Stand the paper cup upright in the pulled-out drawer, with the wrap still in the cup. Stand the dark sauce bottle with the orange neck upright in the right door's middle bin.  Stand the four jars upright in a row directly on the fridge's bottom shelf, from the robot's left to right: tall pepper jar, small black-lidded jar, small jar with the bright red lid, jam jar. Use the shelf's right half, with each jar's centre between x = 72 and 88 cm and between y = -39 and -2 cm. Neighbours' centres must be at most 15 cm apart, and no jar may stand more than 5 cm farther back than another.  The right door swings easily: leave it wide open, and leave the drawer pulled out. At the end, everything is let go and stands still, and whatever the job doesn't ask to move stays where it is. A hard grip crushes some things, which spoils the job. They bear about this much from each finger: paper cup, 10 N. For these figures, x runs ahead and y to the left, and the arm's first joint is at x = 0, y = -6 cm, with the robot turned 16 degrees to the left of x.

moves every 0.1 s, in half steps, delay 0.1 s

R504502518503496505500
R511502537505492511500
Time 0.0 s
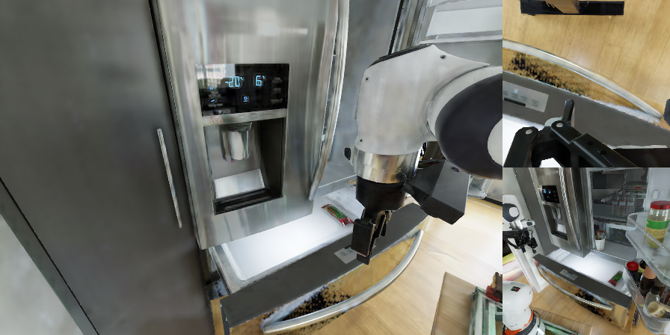C525 R559585326511599499429507429088e658494275

R523504574511486522500
R536504605516480528500
R551504642521472539500
R562504663527468547500
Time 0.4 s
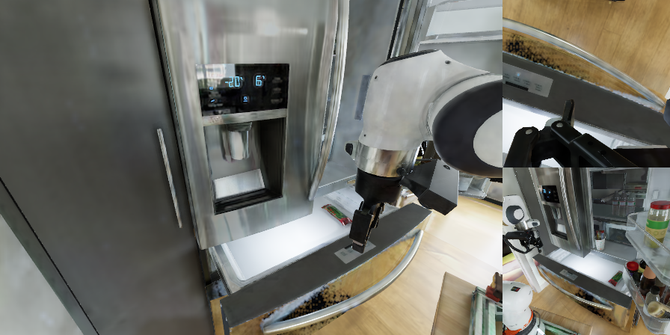C525 R561586339499600504435502424088e661495274

R571506677530464552500
R573506678531462554500
R567508679532464551500
R560510678533466549500
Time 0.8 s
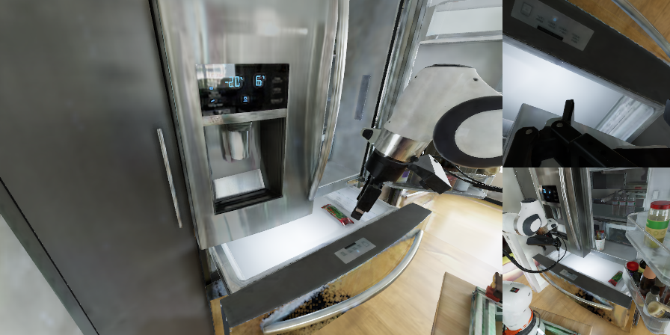C525 R570588367470594514448496415088e669497276

R543512679530472543500
R524518682525476541500
R503522688522484536500
R491524700519492531500
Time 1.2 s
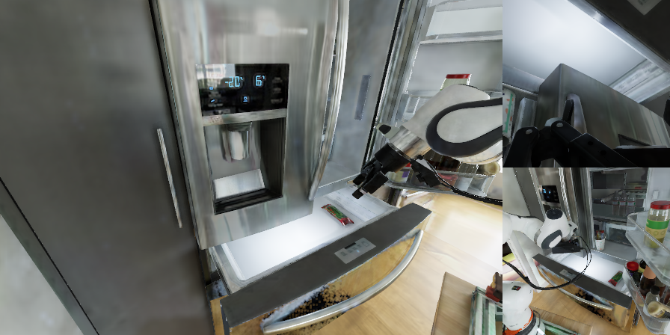C525 R578590393446581521459497409088e673497290

R480526710518502523500
R472524707517508516500
R473516660515508508500
R472510652514510506500
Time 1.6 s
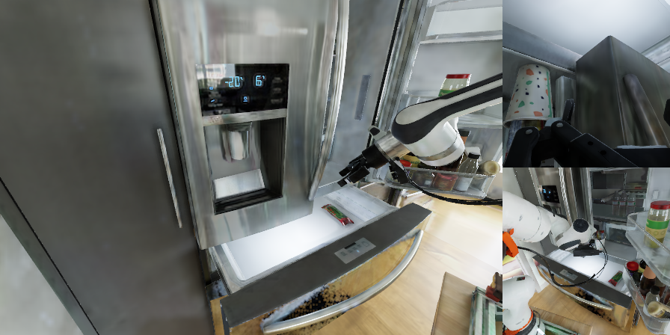C525 R576595420437573527457497410088e670498314

R479500608511508504500
R477506627511512508500
R480506628511512508500
R476510634510512511500
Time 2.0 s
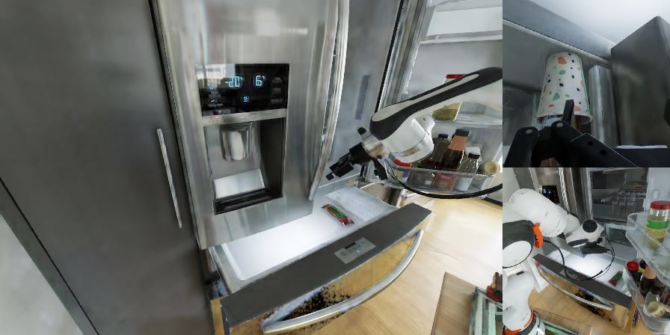C525 R573598436438570534452499413088e665500328

R477504609508508512500
R480502587506506513500
R487500560505504511500
R491496540505502506500
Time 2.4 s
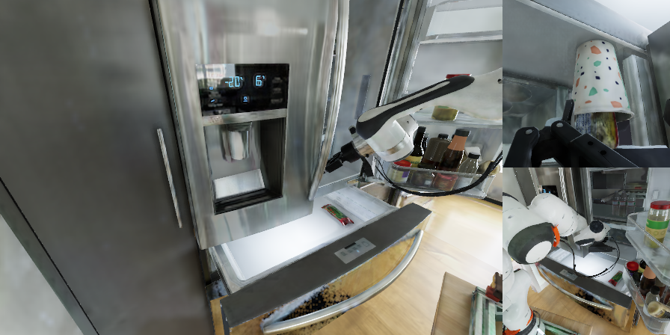C525 R571599448437568538448499415088e662504337

R493494528506500504500
R493494521506498504500
R494494519505498502500
R495494518505498502500
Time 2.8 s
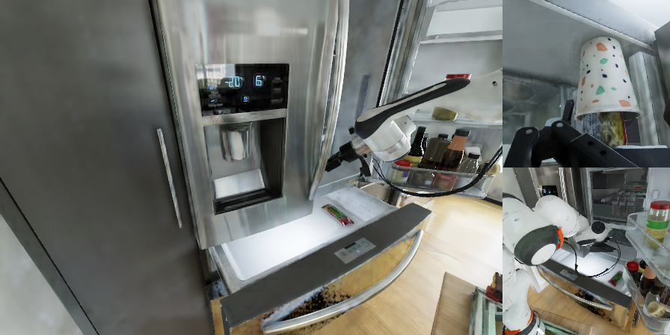C525 R570599449436567538447499415088e663506339

R496494515
R496496511
R499498507
hold
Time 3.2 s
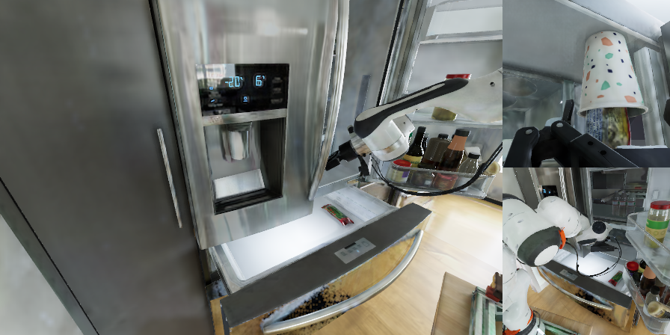C525 R570599451436566539448500415088e663506340

hold
hold
hold
hold
R487508502
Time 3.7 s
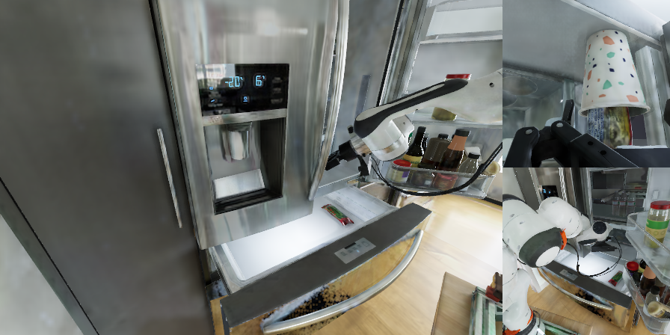C525 R570598452435565539448500415088e663507341

R475518508
R464526513
R460532517
R460532522
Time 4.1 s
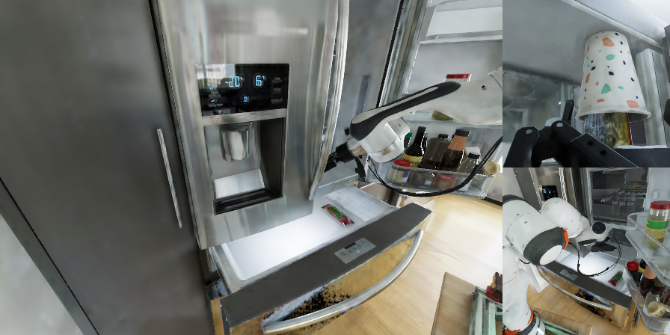C525 R566602453436566539449502414088e661509344

R461532526
R465532528
R465532528
R467528527
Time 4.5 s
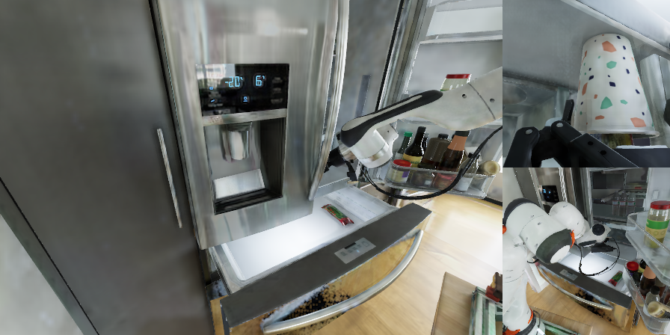C525 R561607455436566539450502414088e658512349

R470522526
R481510520
R490500516
R494492510
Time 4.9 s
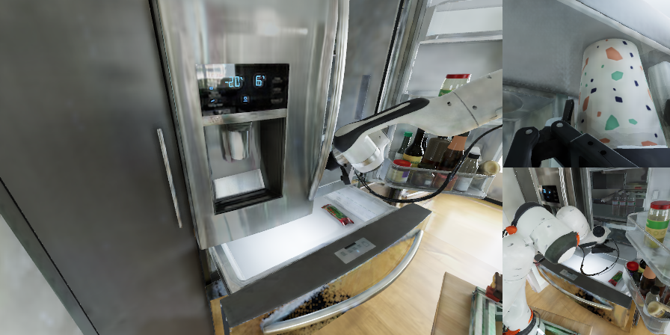C525 R557612457436566539449501414088e655516354

R495490507
R496490506
R495490504
R495490504
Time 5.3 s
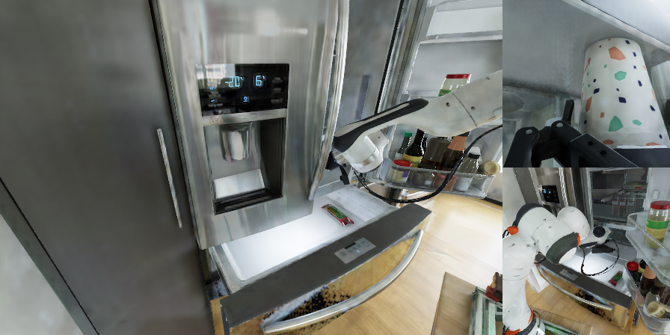C525 R557611458436566539449501414088e655516354

R496494502
R497496499
hold
hold
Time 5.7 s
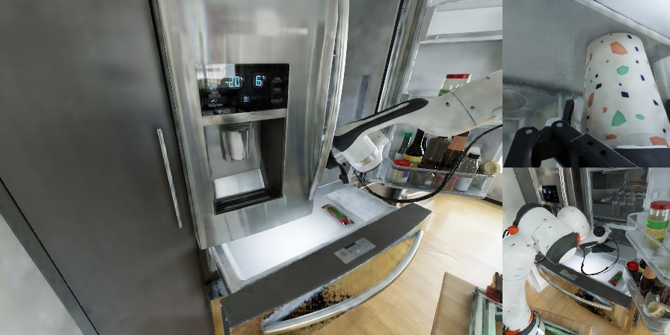C525 R557611459436566539448500415088e655516354

hold
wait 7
R498498496500498500483
R498498496500498500483
R499498498500498500486
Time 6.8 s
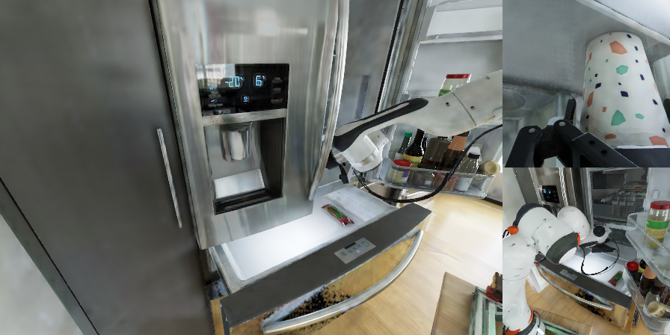C525 R556610459435565539448500414075e655516354

R506504499
R508506498
R508506498
R510494497
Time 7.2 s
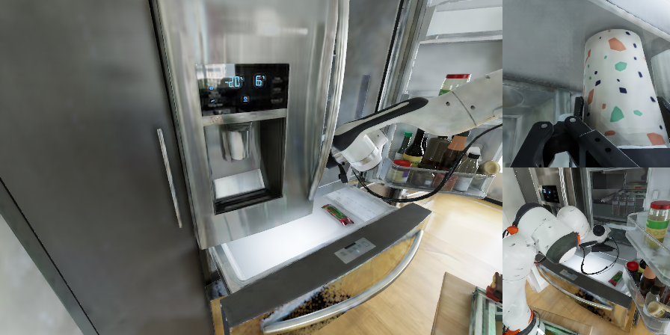C525 R556610458435565539448500414071e655516354

R511482495
R515476486
R519472480
R517474480
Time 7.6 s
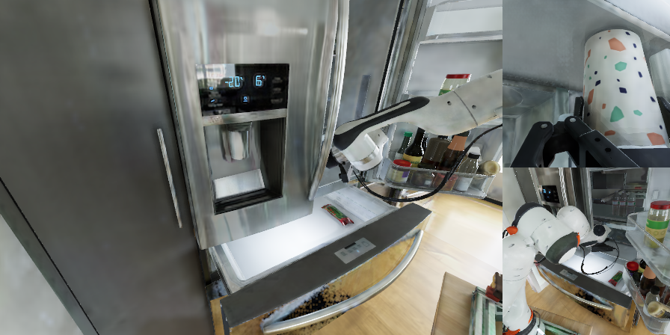C525 R556609458435565539449499414071e656516354

R516482483
R513488489
R510490493
R509490496
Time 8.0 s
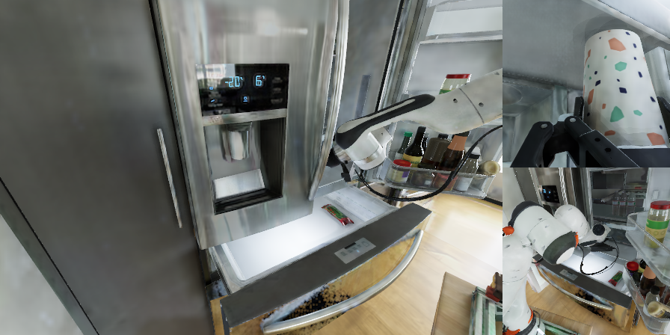C525 R557608456435565538449499414071e657514352

R509488496
R509488496
R507492496
R504496498
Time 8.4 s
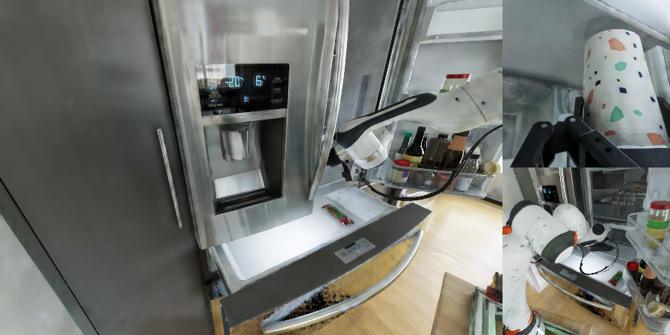C525 R558606456435566539449500414071e657513351

hold
hold
hold
hold
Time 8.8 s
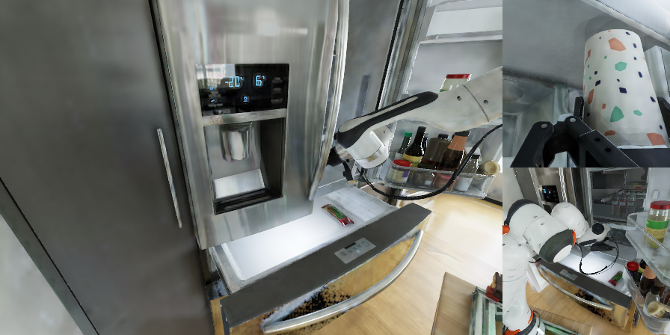C525 R558606455436566539449500414071e657512350

R507502488499496503500
R515502472499490503500
R535500443499480503500
R549500423502472504500
R558510405504460505500
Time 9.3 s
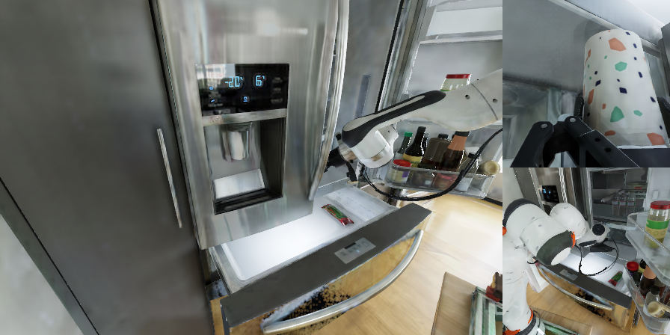C525 R562606449433566533454498411071e663512347

R562518394504452505500
R551540404505440506500
R539556416506432508500
R522572445506426513500
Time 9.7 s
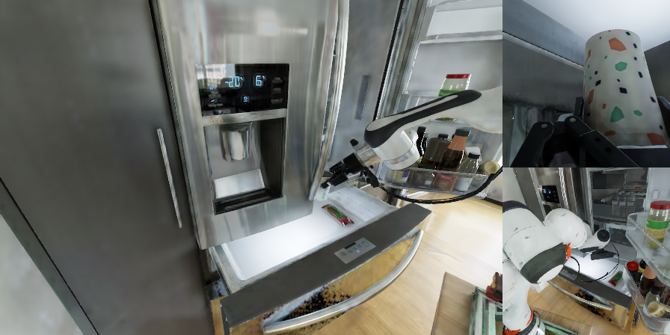C525 R573612433428568514478496402071e675513342

R509586464506424513500
R501596484504422513500
R493604495504424513500
R483606502504428513500
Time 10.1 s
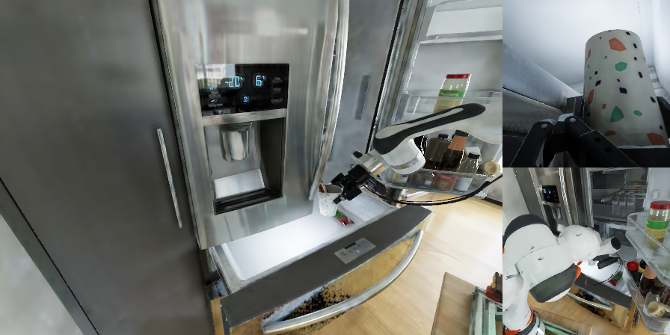C525 R578625424427567485516496401071e681523347

R479608503503434512500
R479610508503448512500
R481614511503460510500
R483610515502474508500
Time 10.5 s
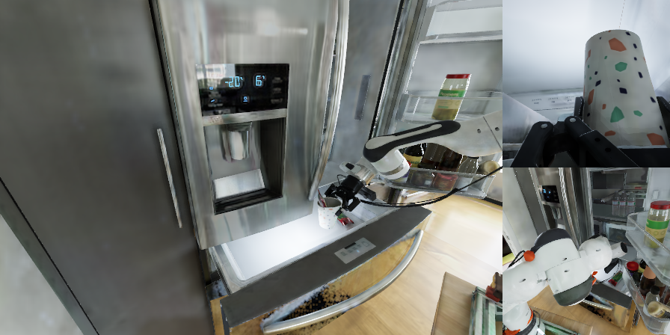C525 R577639422433565465543496410071e680536358

R486608516502484508500
R486588518504490507500
R487572515504494507500
R487556515503496505500
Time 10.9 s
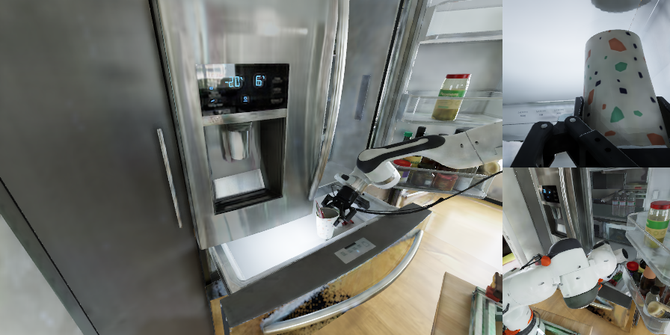C525 R577650422434564461547496412071e679545363

R487548515504496505500
R486546516506496504500
R486548516506496504500
R485542514505496502500
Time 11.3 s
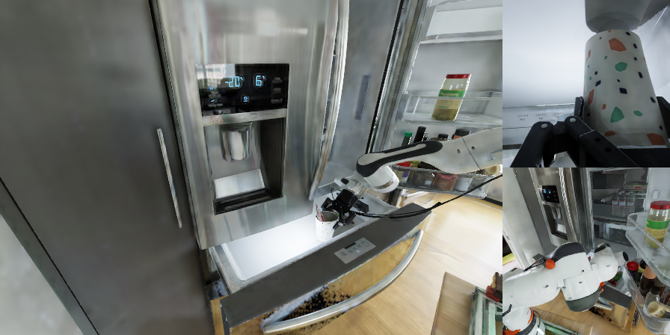C525 R577654422433563461547496412071e679548364

R485536514505496502500
R485530514506496504500
R487528515506496504500
R489526514505496502500
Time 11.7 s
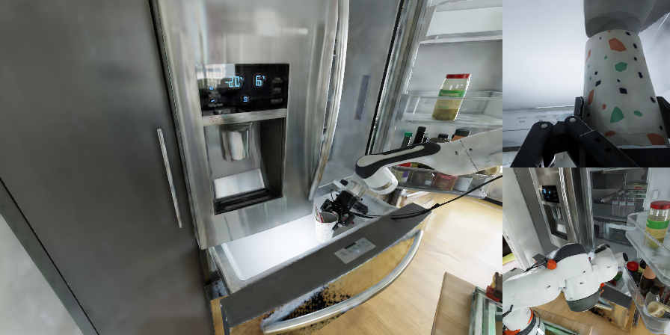C525 R577655422433563461548496412071e678550365

R488526512505496502500
R487524511505496502500
R488518508
R494510505
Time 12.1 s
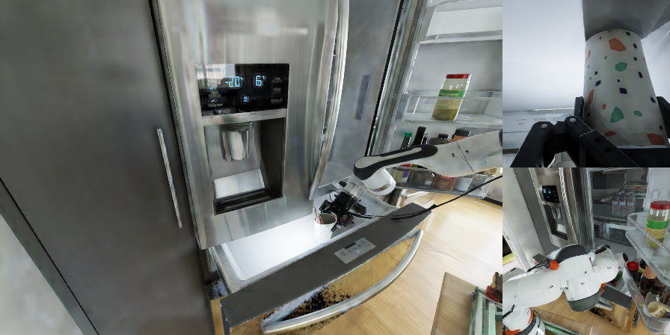C525 R576658423434563460550498413071e677552366

R498502505
R502500504
R502500504
hold
R502500504502502499517
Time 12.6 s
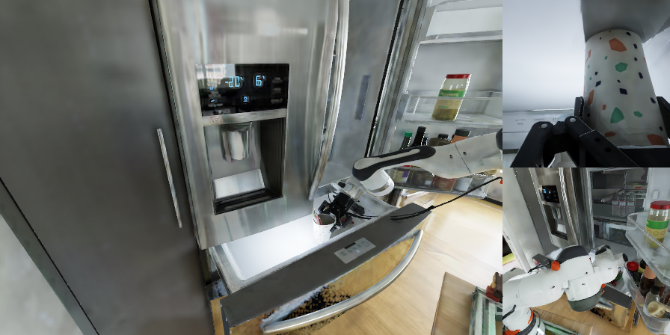C525 R575658424433563460550498413071e677553367

R501500502500502500517
R502500499500502500514
R503498496498500501505
R512492501500500496500
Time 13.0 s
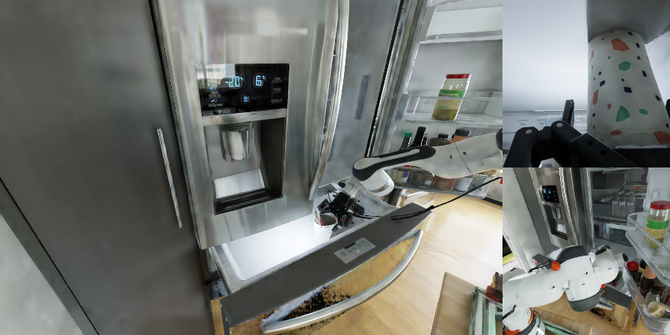C525 R575659425433564462549499413088e677553367

R521484506503500492500
R529474510505500488500
R535464512507502483500
R534436510508506480500
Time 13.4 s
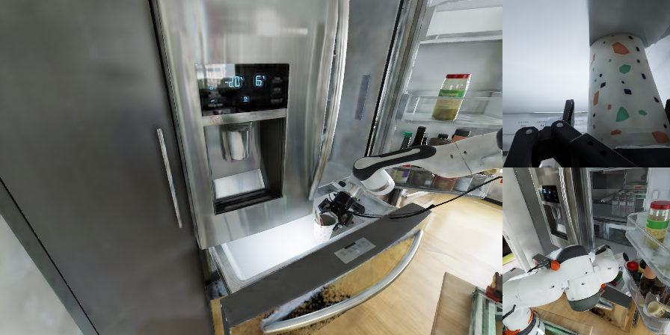C525 R577658426434566463549500413088e677552366

R529414504509510478500
R530382501510522475500
R500500500500500500500
R500500500500500500500
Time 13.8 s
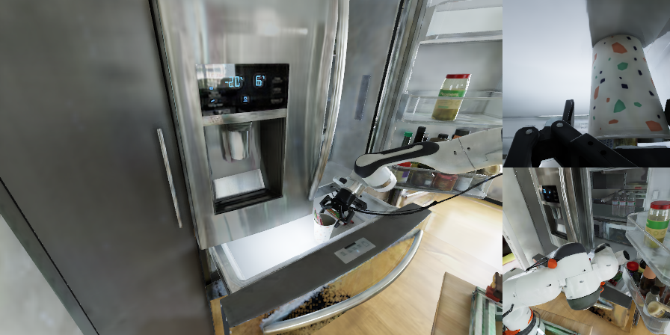C525 R579653429436569467546500411088e678549365

R498522492
R496524491
R495514494
R497506499
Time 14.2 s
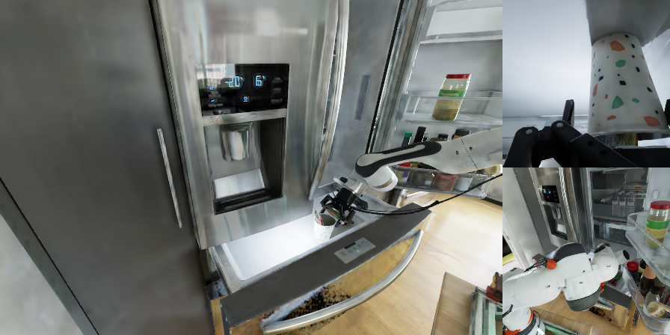C525 R579656428435568466546500411088e678549365

hold
hold
hold
hold
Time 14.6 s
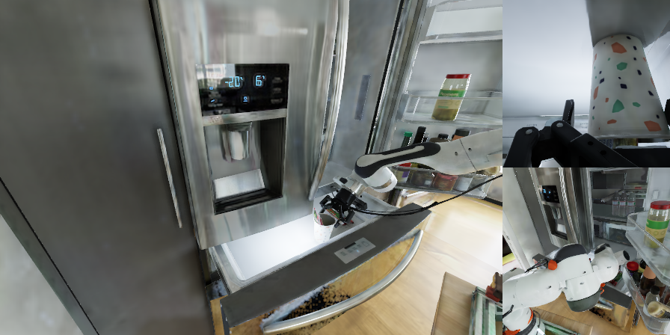C525 R578656429435568466546500411088e678550365

R503500496
R503500496
R503498496
R501498497
R506496499501500497500
R512496503502500495500
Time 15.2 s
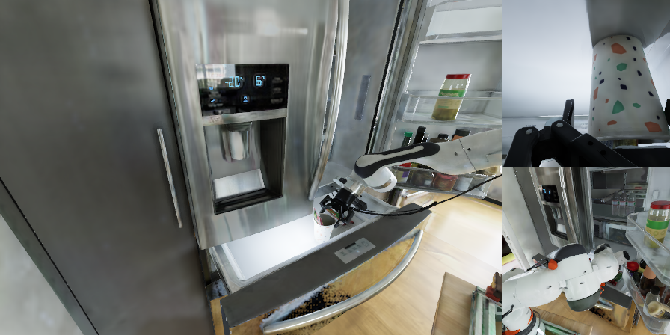C525 R578656428435568466547500412088e678550365

R513496505
R516490506503500492500
R520486508503500492500
R520484508505502491500
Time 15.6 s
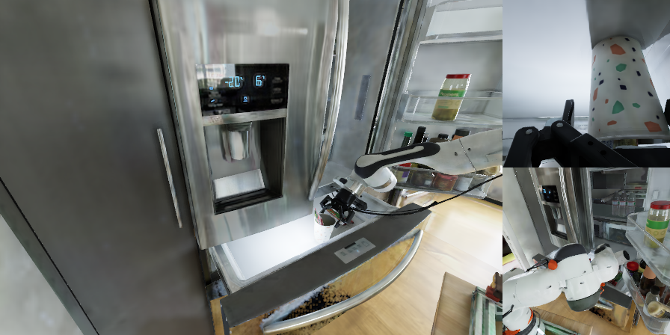C525 R579656428436569466547500412088e678550365

R518478509505502491500
R515474508505502491500
R513472509505504491500
R512470507505504491500
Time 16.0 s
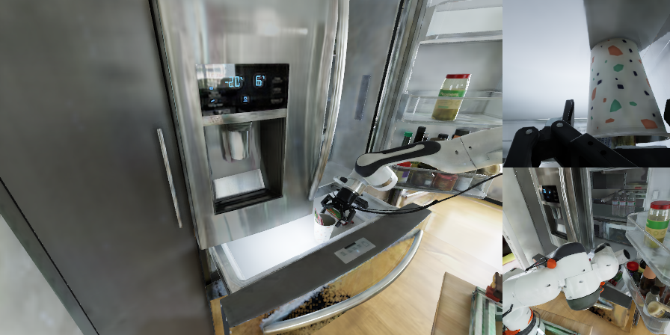C525 R581655429438570466547499412088e678548365

R510466506505504491500
R500500500500500500500
R500500500
hold
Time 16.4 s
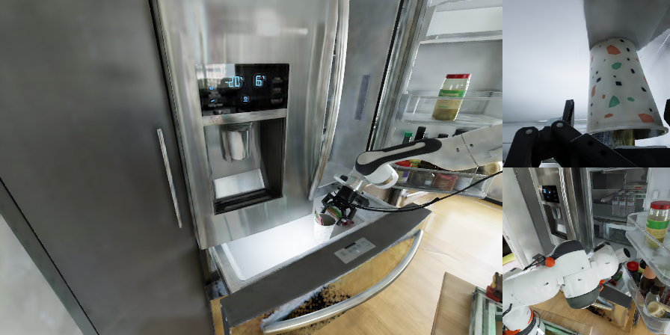C525 R581655429439571466547499412088e677547365

hold
hold
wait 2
R504498498500502500491
R509498496502502499491
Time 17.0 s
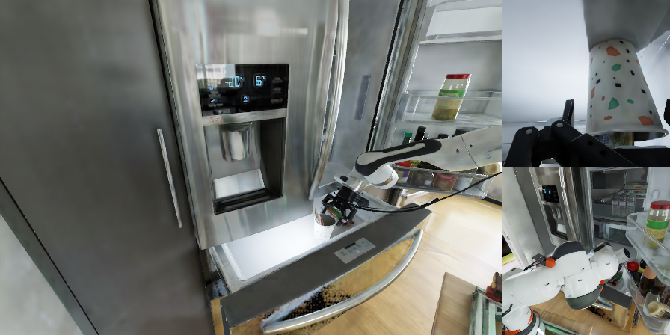C525 R581655429439571466548499412087e678547365

R511498495502502499493
R515498490
R518498487504504498500
R517498485
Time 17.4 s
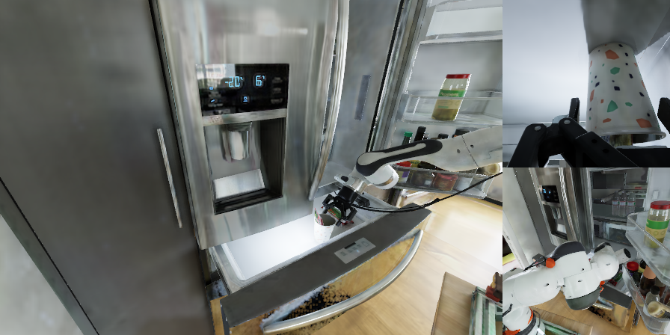C525 R583655430439572466548499412079e678548364

R514492482504504498500
R510484484504506498500
R507482488505506497500
R507480488505506496500
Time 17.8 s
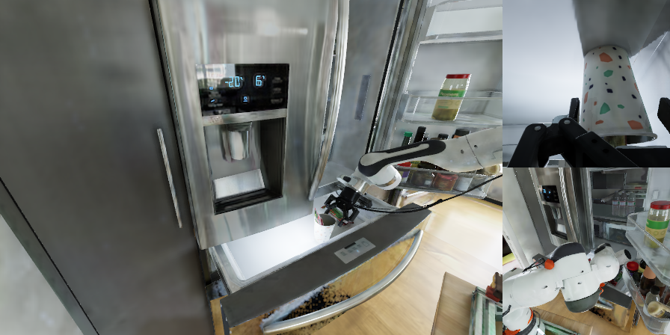C525 R584655429439571467547499412079e680547363

R507478488504506494500
R507478488504506494500
R505476488504506494500
R507474488503506492500
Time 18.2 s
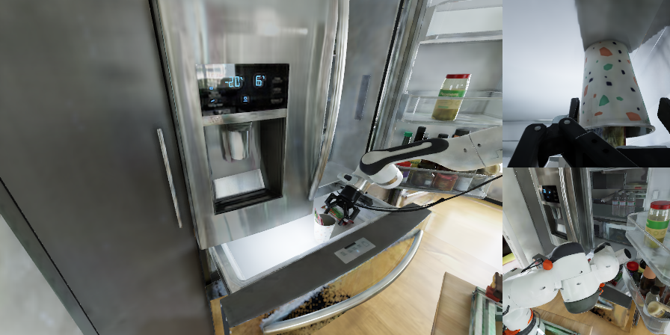C525 R584653429438572467547501412079e681546363

R507476488503508492500
R507476488503508492500
R507476488503508492500
R507478488503508492500
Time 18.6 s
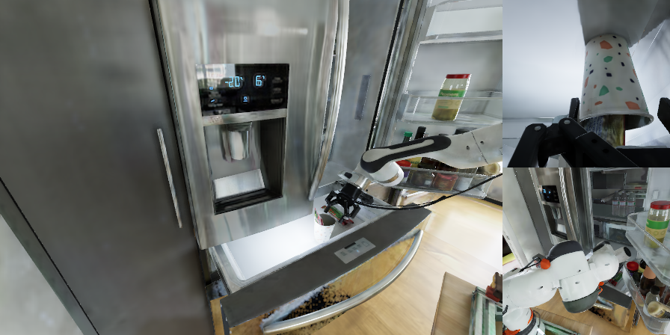C525 R584650429439572468547501412079e681544362

R507478488503508492500
R506478486502508490500
R506480486502508490500
R506478486502508490500
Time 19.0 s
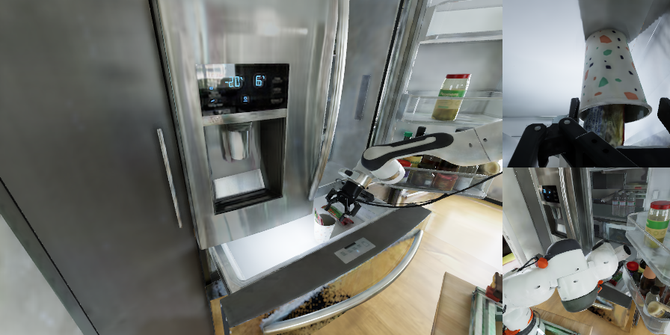C525 R585647429440573469547501412079e681542361

R507478488503508492500
R507480488501510493500
R509480487501510493500
R508478485501510493500
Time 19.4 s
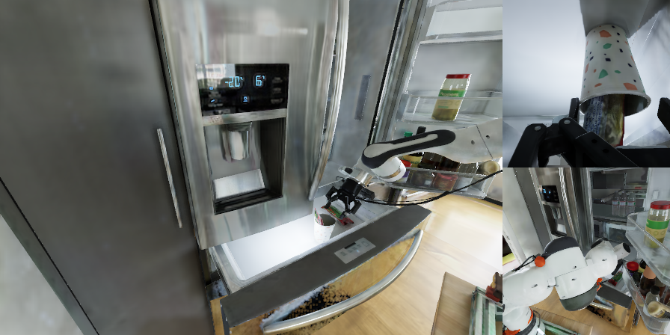C525 R585645429440574470546501411079e681540360

R506480486501508493500
R506484486501508493500
R504490485501508493500
R504494485501508493500
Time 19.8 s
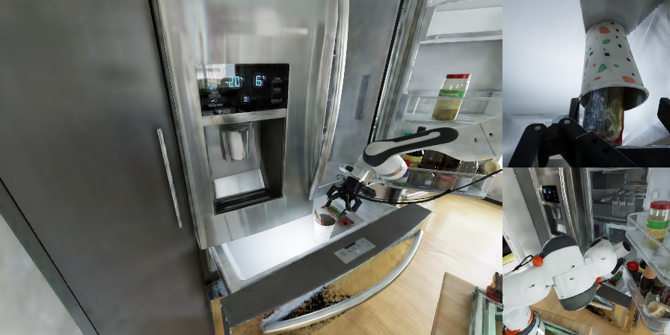C525 R585643429441575470545501411079e681539359

R504496485499508494500
R505496487500508496500
R505496487500506496500
R504496489
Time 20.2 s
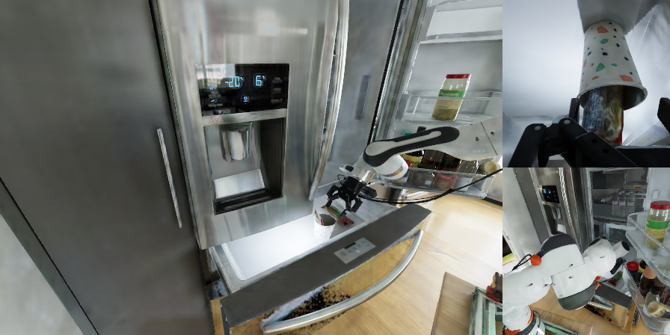C525 R585643428441576472543500410079e681537358

R501496493
hold
hold
R496500502
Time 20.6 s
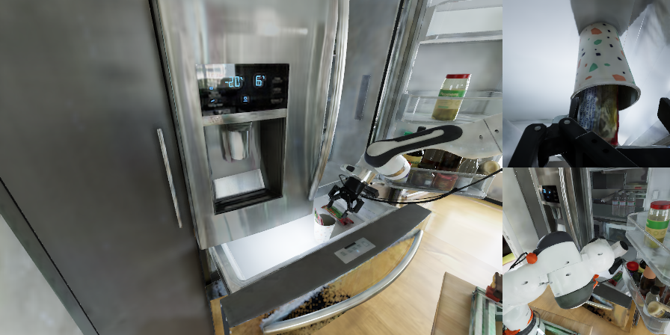C525 R586642427442577473543500410079e681535357

R497500504
R497500504
R497502504
R499502503
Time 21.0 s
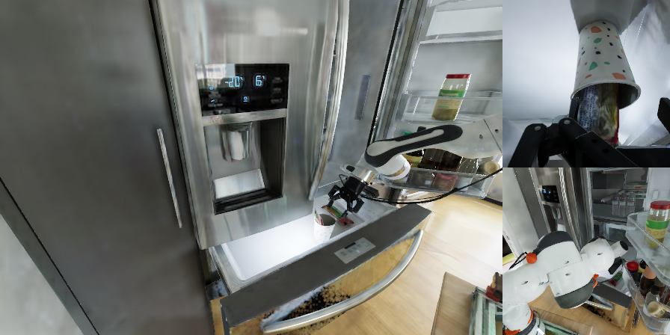C525 R586642427442577473542499409079e681535357

R499502503
R499502503
R499502503
R499502503
R499502503
R499502503
R499502503
R499502503
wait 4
